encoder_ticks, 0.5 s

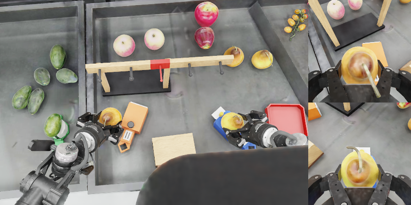R joints 9 -19 54 57 19 -7 -25, 361 -224 79, 48 44 -76, 67 -74 0, 70. L joints -4 16 -54 -81 -29 25 0, 368 187 124, 61 -31 -73, -45 -89 0, 67. Camera 101 48 1053, 33 0 -94, -1 -100 0
2156,1832,2668,2696,2262,1973,1758,70,2004,2228,1428,1128,1717,2329,2050,67

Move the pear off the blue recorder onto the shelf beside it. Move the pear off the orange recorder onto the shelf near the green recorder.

2142,1785,2655,2788,2317,1921,1802,64,2118,2280,1363,1043,1678,2317,2008,62
